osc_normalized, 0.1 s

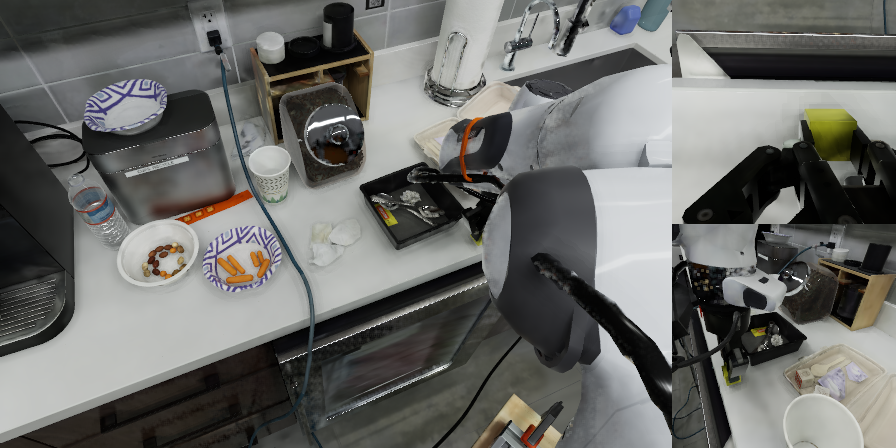R 335 -463 34, -1 2 -100, 34 94 2, 30. Camera 165 112 759, 43 -41 -80, -68 -73 0

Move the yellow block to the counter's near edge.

[0.004, -0.002, 0.001, 0.000, 0.000, 0.000, 1.00]
